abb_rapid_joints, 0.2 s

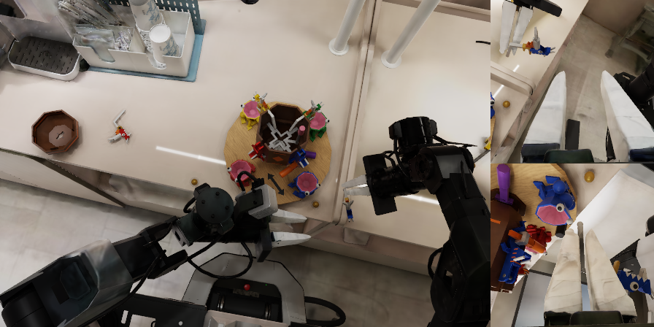R joints 13 128 -111 66 23 78, 372 -164 141, -3 45 -89, -91 -37 -16, 4. L joints -45 105 -51 -39 -33 -10, 258 -59 253, 16 -95 -27, -91 -25 34, 32. Camera 164 24 935, 27 5 -96, 17 -99 0
T_ROB_R: MoveAbsJ [13.4,127.9,-110.6,66.0,23.4,78.5], vmax, fine, tool0;
T_ROB_R: g_MoveTo 4.0;
T_ROB_L: MoveAbsJ [-45.3,105.0,-50.5,-39.4,-33.1,-10.1], vmax, fine, tool0;
T_ROB_L: g_MoveTo 32.2;

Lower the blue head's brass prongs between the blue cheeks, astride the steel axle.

T_ROB_R: MoveAbsJ [15.8,120.7,-98.4,63.7,36.6,86.6], vmax, fine, tool0;
T_ROB_R: g_MoveTo 0.0;
T_ROB_L: MoveAbsJ [-46.2,106.7,-51.9,-40.7,-33.8,-10.6], vmax, fine, tool0;
T_ROB_L: g_MoveTo 31.8;
